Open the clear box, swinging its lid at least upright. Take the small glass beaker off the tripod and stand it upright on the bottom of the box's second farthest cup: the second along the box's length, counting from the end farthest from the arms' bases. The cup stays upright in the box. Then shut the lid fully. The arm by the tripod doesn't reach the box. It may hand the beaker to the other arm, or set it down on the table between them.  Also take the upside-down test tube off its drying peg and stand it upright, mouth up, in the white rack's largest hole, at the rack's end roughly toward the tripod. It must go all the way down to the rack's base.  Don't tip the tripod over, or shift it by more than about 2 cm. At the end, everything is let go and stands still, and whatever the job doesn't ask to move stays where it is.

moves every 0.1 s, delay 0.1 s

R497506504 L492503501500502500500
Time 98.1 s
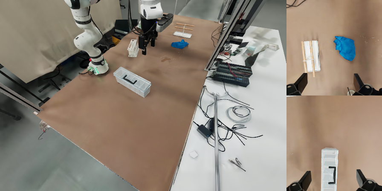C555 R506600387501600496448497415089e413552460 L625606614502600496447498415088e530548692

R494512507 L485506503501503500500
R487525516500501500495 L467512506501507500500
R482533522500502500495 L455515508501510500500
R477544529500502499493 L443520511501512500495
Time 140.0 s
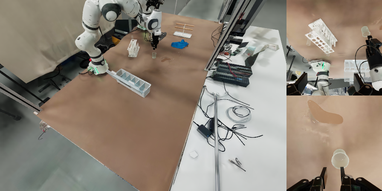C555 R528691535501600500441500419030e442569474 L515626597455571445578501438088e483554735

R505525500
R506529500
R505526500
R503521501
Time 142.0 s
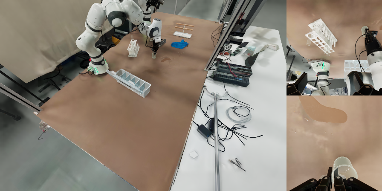C555 R530708535501600500441500419007e449577474 L515626597455571445578501438088e483554735

R499496501
R500492501
R500478500
R499466498
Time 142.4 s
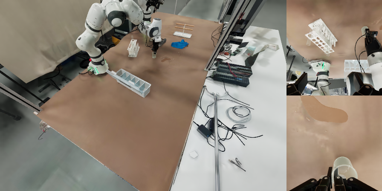C555 R530706535501600500441501419007e448576474 L515626597455571445578501438088e483554735

R498450498
R498443498
R497440495
R496442492
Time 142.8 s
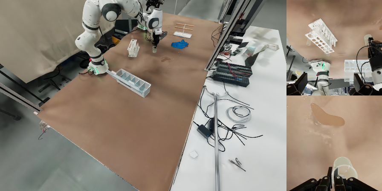C555 R530685535501600500441501419007e440567474 L515626597455571445578501438088e483554735

R493452482
R490461475e467476505
R485476462e463477505
R482484455
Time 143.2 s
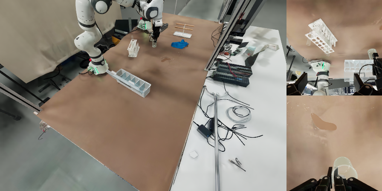C555 R527666526501600500441500419007e427557474 L515626597455571445578501438088e483554735

R480494445
R480498442
R477501440
R477501441
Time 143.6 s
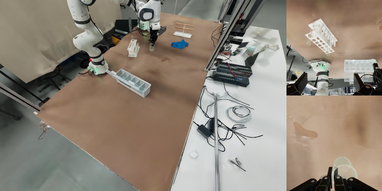C555 R520664503500600500441500419007e413550477 L515626597455571445578501438088e483554735

R478501440
R479502439
R479502439
R478502439
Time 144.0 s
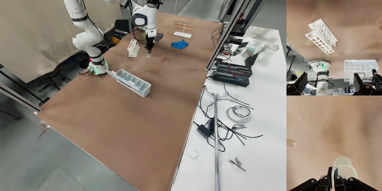C555 R510665476500600500441500419007e403547483 L515626597455571445578501438088e483554735

R479501440
R479501439
R479502439
R479502439
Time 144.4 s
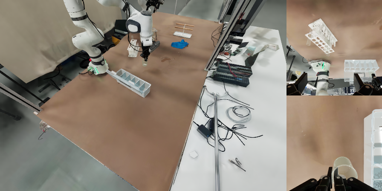C555 R502666450500600500441501419007e399546482 L515626597455571445578501438088e483554735

R480503441
R481504442
R483510449
R484514454
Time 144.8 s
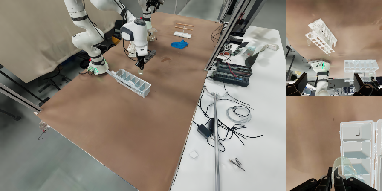C555 R493668425501600500441501419007e400547477 L515626597455571445578501438088e483554735

R488520468
R491523477
R495519488
R497513493
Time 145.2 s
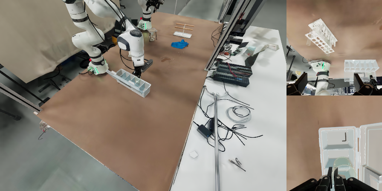C555 R488677412501600501441501419007e403548468 L515626597455571445578501438088e483554735

R499504497
hold
hold
hold
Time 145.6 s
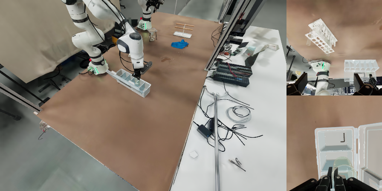C555 R487679411501600500441501419007e404548466 L515626597455571445578501438088e483554735

R501500500
R501502500
R501508500
R501513501
R500519501
R500521500
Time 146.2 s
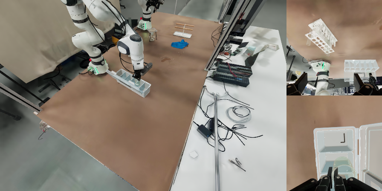C555 R487682411501600500441501419007e405549464 L515626597455571445578501438088e483554735

R500524499
R501525499
R501525500
R501524500
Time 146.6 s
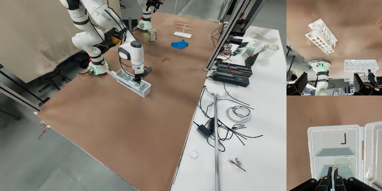C555 R487692411501600501441501419007e408552457 L515626597455571445578501438088e483554735

R501523500
R500522500
R501518500
R501514499
